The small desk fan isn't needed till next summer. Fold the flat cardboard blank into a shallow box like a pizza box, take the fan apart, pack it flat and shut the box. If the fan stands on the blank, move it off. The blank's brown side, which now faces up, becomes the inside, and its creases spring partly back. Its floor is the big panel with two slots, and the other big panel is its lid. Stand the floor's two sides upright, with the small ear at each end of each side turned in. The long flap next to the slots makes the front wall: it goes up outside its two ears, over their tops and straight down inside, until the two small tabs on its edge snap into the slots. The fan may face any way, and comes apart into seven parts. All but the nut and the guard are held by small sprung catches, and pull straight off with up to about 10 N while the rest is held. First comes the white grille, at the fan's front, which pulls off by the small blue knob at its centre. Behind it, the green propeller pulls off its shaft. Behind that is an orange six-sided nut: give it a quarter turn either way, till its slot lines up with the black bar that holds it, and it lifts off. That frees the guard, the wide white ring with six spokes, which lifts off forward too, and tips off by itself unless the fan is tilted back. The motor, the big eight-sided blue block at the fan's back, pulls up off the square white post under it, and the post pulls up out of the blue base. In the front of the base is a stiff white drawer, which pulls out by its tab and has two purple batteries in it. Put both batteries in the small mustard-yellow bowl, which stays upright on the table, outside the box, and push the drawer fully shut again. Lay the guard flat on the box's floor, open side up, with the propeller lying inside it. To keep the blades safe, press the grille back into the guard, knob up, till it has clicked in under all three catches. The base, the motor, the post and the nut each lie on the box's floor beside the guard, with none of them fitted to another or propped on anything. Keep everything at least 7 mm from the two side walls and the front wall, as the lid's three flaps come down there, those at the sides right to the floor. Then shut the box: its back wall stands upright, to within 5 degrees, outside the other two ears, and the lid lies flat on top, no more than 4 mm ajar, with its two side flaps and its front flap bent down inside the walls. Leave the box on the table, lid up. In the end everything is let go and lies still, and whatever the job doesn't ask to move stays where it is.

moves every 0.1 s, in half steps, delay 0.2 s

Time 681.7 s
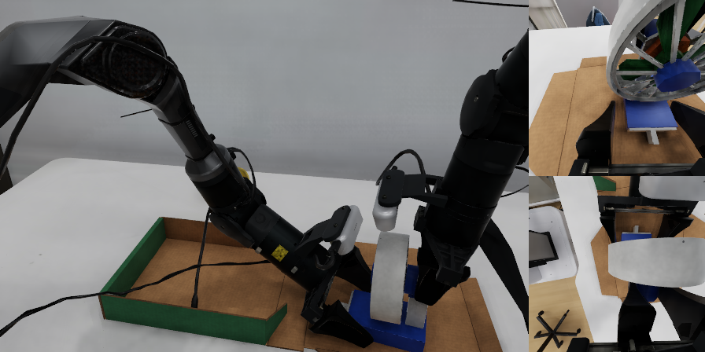C527 R548590352484599506534500594034 L537605356579553469464500407090

L504502499
hold
hold
hold
L500500500500498500460
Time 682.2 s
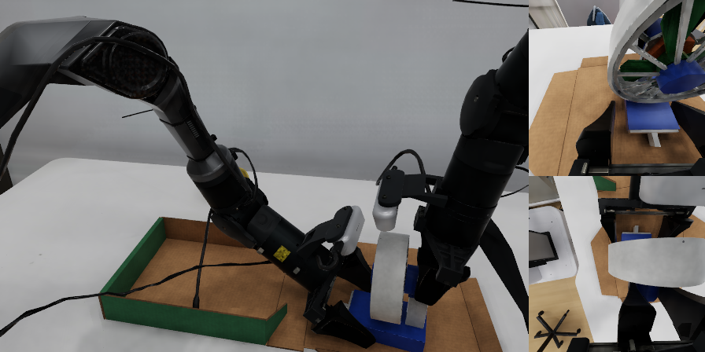C527 R548590352484599506534500594034 L538605356579553470465500406090

L500500500500498500460
L500500498500500500460
L498500502500500500460
L498500502500500500460
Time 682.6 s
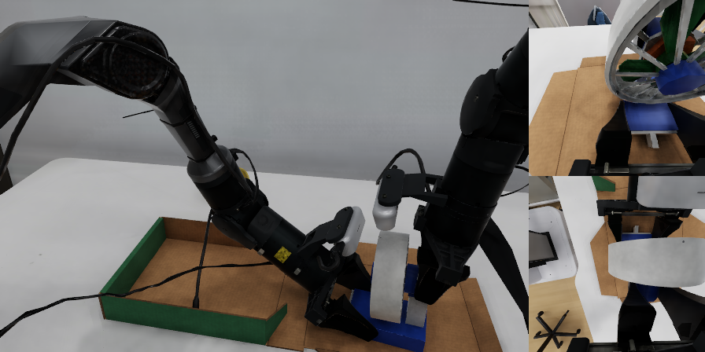C527 R548590352484599506534500594034 L538605356579553471466499406064

L498500502500500500460
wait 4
R500494498 L498502502
R500486498 L496506503502500502490
R500478498 L496508501
R500472500 L494512501501498504490
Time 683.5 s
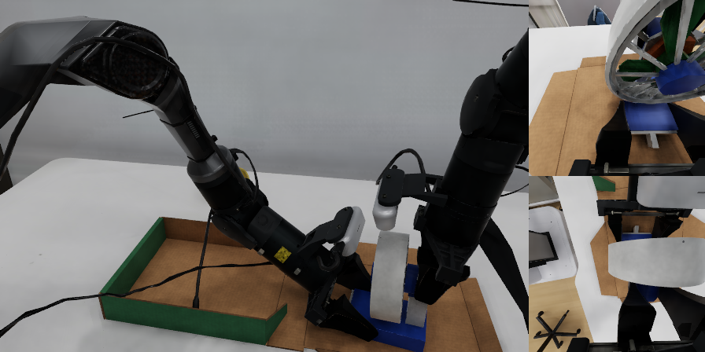C527 R548589352484599506535500594034 L538605356579553471466499406064

R500468502 L493514504501498506490
R501464506 L493516507502496508490
R500454508 L491518508502496508490
R500446508 L491520508502496508490
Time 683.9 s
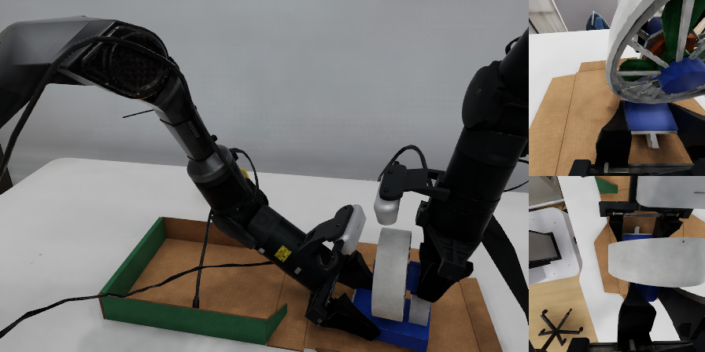C527 R548587350484599504535502594034 L539603355580551469464500407064

R503464506 L494510503
R505482505 L494510501
R505494507 L496508501
R505496507 L496508501
